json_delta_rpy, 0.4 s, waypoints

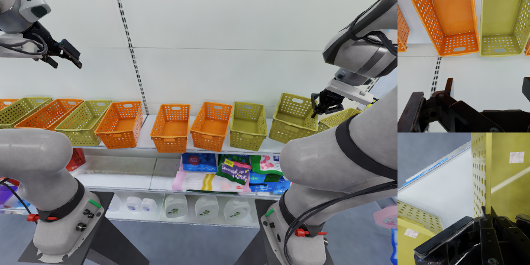R 383 -555 189, 5 19 -98, 44 87 19, 4. L 349 425 395, 49 -1 -87, 0 100 -1, 88. Camera -227 -74 622, 74 4 -68, 5 -100 0

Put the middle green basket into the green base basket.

{"right": {"position": {"x": -15.2, "y": -38.0, "z": 73.6}, "rotation": {"roll": -1.7, "pitch": 1.0, "yaw": -9.1}, "grip": 0.00}}
